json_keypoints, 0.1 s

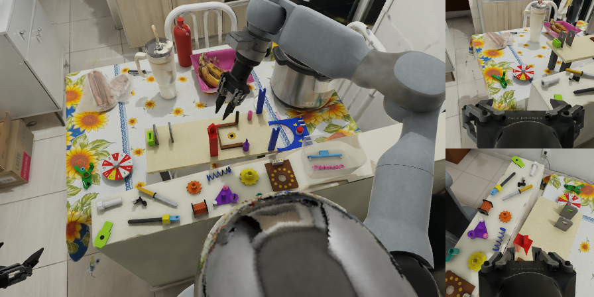R 524 -78 346, -21 45 -87, 91 42 0, 30. L 293 468 295, 73 -30 -61, -37 -93 2, 102. Camera 4 48 1019, 51 -13 -85, -25 -97 0
{"right": {"points": [549.6, -131.5, 450.7, 502.0, -88.3, 346.4, 547.0, -67.4, 346.2]}, "left": {"points": [204.9, 504.5, 367.8, 270.5, 411.5, 295.9, 315.3, 524.8, 293.5]}}

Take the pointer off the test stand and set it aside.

{"right": {"points": [557.2, -124.7, 451.0, 508.7, -82.2, 346.8, 553.2, -60.4, 346.7]}}
